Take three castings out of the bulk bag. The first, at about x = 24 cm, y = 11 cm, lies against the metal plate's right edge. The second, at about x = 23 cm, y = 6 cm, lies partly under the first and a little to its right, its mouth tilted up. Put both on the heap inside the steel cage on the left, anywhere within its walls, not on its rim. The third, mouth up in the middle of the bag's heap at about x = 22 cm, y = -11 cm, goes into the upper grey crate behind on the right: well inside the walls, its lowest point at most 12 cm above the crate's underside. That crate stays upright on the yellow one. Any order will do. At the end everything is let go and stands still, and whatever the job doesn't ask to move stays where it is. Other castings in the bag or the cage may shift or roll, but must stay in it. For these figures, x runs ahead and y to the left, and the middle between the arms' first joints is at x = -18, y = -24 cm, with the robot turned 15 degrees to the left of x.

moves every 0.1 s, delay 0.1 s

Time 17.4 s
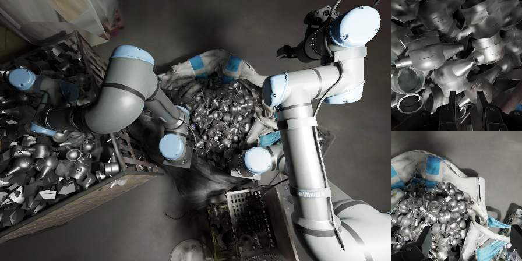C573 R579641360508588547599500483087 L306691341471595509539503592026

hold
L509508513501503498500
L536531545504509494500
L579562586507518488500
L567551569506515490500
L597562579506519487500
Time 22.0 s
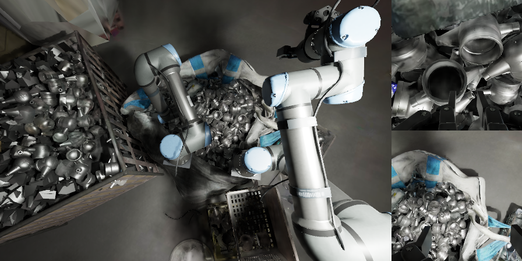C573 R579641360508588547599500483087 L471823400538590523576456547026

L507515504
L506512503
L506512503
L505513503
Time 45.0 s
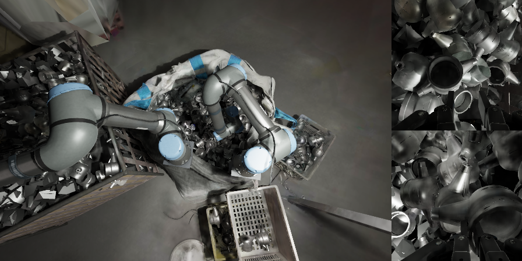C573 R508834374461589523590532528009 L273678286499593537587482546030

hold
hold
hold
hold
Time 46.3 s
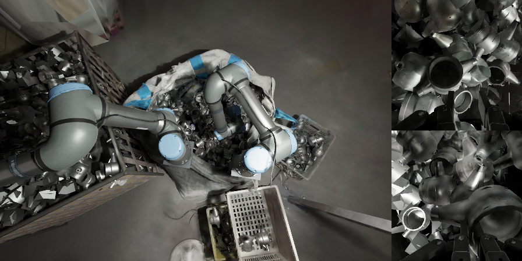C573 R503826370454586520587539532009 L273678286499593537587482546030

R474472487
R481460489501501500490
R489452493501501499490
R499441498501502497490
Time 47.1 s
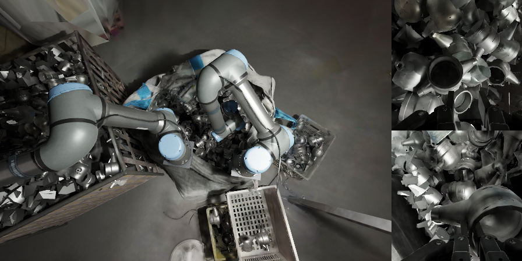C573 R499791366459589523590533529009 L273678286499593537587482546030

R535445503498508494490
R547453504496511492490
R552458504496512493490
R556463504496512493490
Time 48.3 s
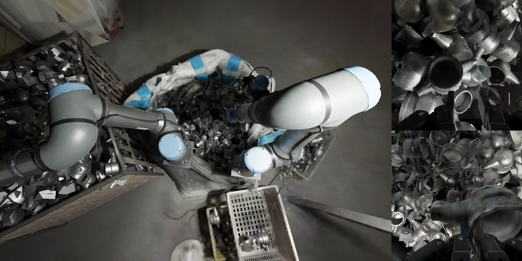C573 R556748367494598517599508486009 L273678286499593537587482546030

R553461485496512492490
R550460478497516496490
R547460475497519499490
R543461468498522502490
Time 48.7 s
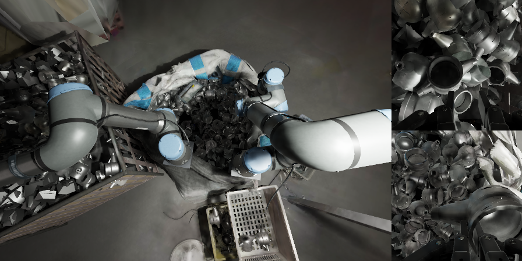C573 R574734360503599512595501468009 L273678286499593537587482546030

R540461464498522502490
R536462458498521503490
R533462457498520502490
R531464454498520502490
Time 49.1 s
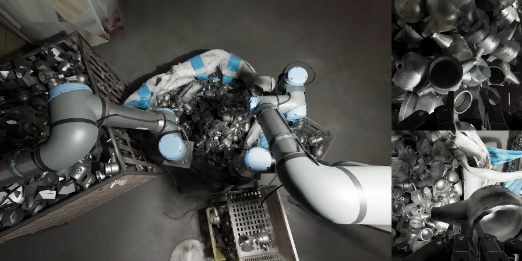C573 R587721345503600508583502444009 L273678286499593537587482546030

R531464453498520502490
R530464452498520502490
R530463453498520502490
R529464454498520502490
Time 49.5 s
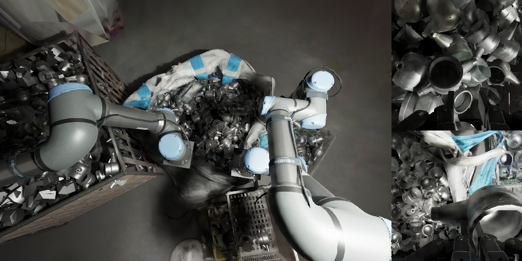C573 R598708327502600504566501425009 L273678286499593537587482546030

R530465454498519502490
R528467456498518502490
R526469459499517501490
R522473465499515501490
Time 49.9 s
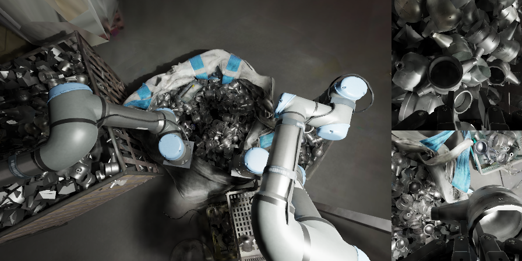C573 R608697311501600501547500412009 L273678286499593537587482546030

R520475468499513501490
R513485481499508501490
R506493492500503501490
hold
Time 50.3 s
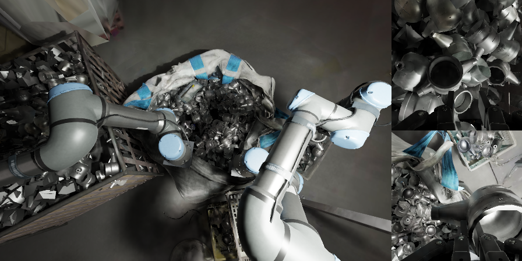C573 R613691303500600500537500407009 L273678286499593537587482546030

hold
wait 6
R501501499500501500490
R505504495500503500490
R510508488500507500490
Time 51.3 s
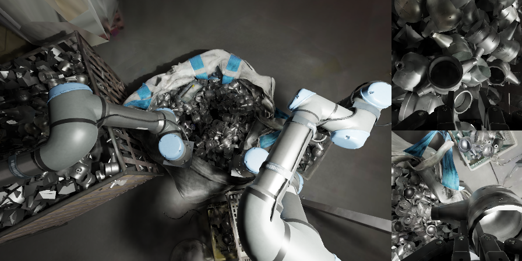C573 R614691303499600500536501407009 L273678286499593537587482546030

R515513480500510500490
R519517472499514500490
R522522464499517500490
R523525455499520500490
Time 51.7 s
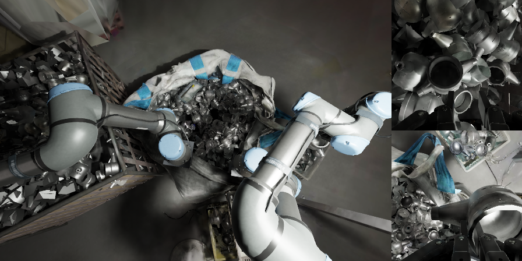C573 R620696294500600500521500402009 L273678286499593537587482546030

R522528447500522500490
R520530440500524500490
R515533432500526500490
R509535426500527500490
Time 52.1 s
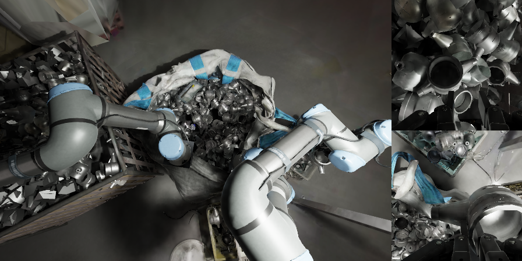C573 R628706274500600500492500400009 L273678286499593537587482546030

R500536421500528500490
R492536418500529500490
R481536417500530500490
R472536418500531501490
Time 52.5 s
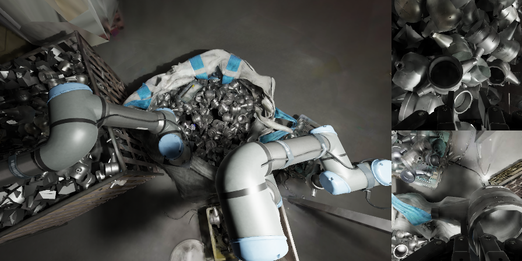C573 R626719245500600500457500410009 L273678286499593537587482546030

R462536421500531501490
R454534426500530501490
R446533433500529500490
R441531442500528500490
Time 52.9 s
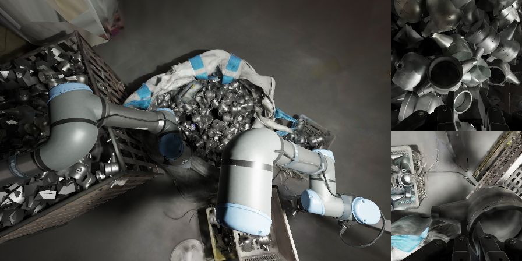C573 R611731218500600500427500432009 L273678286499593537587482546030

R437529451500528500490
R437526460500526500490
R438523468500524500490
R442521476500521501490
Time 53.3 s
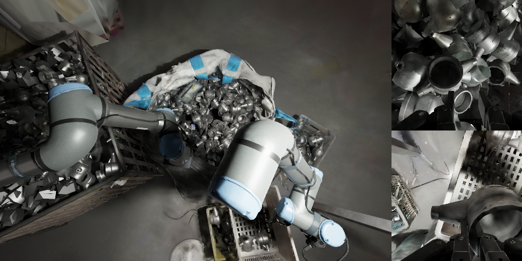C573 R589741202501600500408501460009 L273678286499593537587482546030

R447518483500519501490
R454515489500516501490
R462512493500513500490
R472509496500510500490
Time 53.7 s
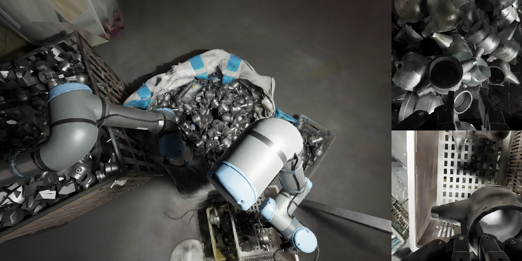C573 R574746197500600500402500478009 L273678286499593537587482546030

R482505498500506500490
R492502500
R497501501
hold
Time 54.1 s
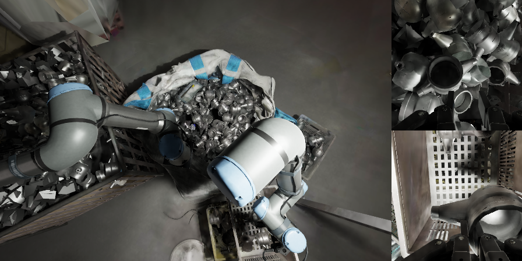C573 R568747196500600500401500485009 L273678286499593537587482546030

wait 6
R501501499
R503505497
R507510494501500500490
R510516490
R513523487502500500490
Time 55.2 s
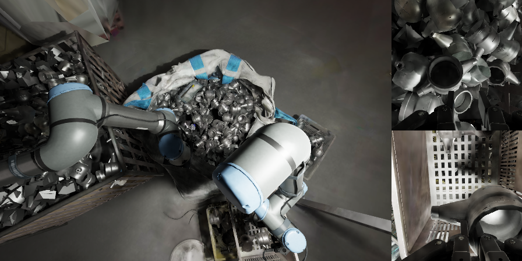C573 R569750194500600501401500485009 L273678286499593537587482546030

R514530486503500501490
R515537485503500501490
R514544486503500501490
R512552488503500500490
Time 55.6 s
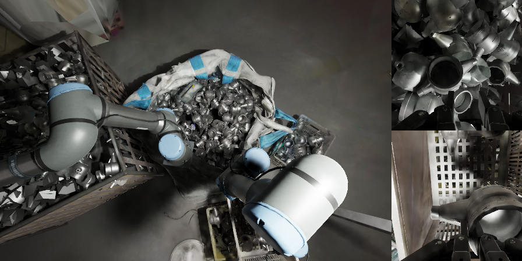C573 R574763189499600504401499485009 L273678286499593537587482546030

R510557491504500500490
R507562495504500500490
R503565498504500501490
R499567503504500501490
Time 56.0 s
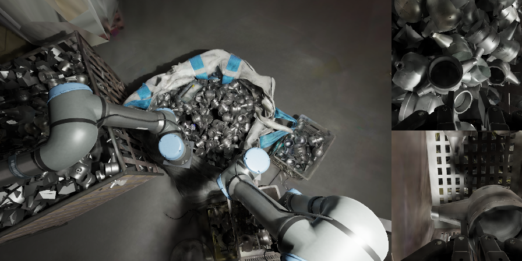C573 R577784187499600508401500485009 L273678286499593537587482546030

R495567508503500501490
R491564513503500500490
R488560516503500500490
R487554517503500500490
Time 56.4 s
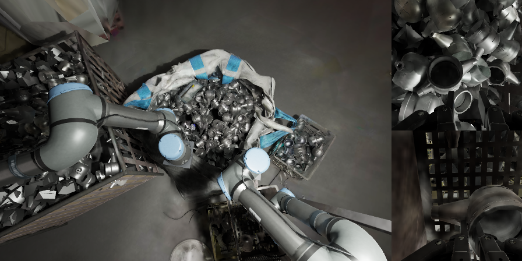C573 R575807191498599512401500485009 L273678286499593537587482546030

R487547517503500501490
R488538516
R490528513
R493518509
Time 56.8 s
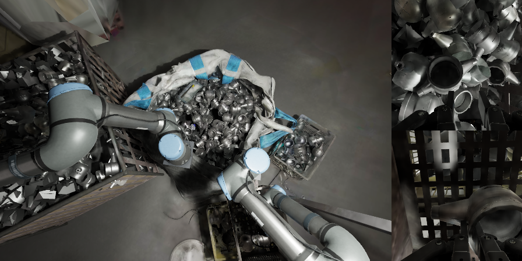C573 R570822196497599515401500485009 L273678286499593537587482546030

R498508504
R500502501
hold
hold
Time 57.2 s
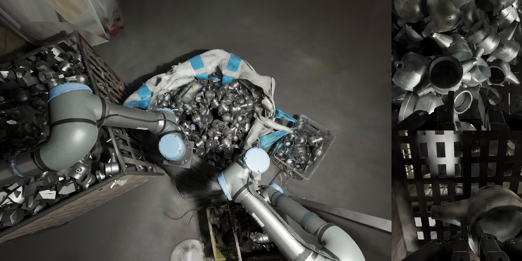C573 R570824197497599515401500485009 L273678286499593537587482546030

hold
R500501500
R500502500
R500503500
R500503500
R500503500
R500503500
R500504500
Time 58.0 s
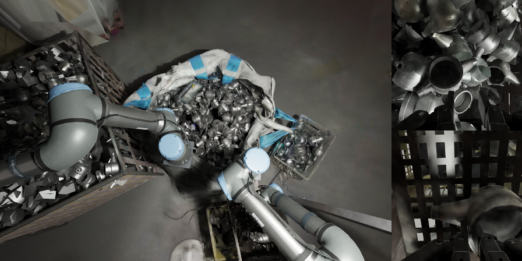C573 R570825197497599515401500485009 L273678286499593537587482546030

R500504500
R500503500
R500503500
R500503500
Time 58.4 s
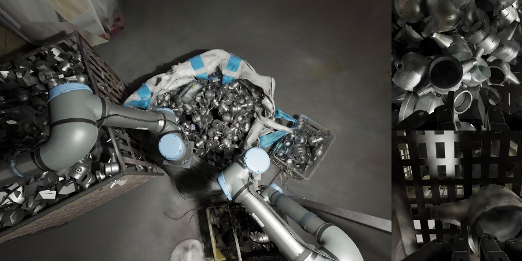C573 R570826197497599515401500485009 L273678286499593537587482546030

R500503500
R499503500
R500500500
hold
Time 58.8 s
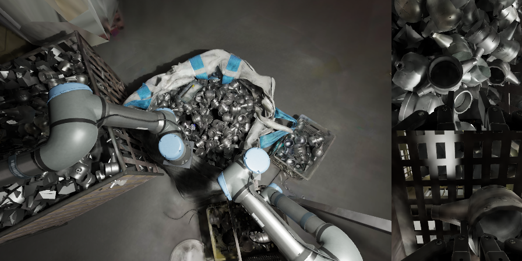C573 R570827197498599515401500485010 L273678286499593537587482546030

R499499500
R500499501
R500499501500500500526
R500499500500500500526
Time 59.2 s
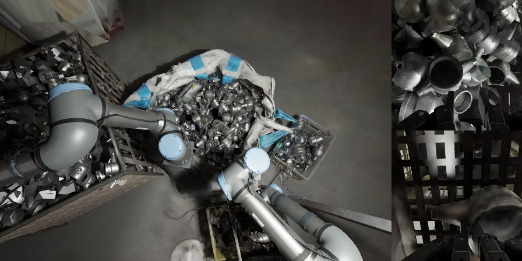C573 R570826197497599515401500485009 L273678286499593537587482546030

R500499499500500500526
R500500500500500500517
hold
hold
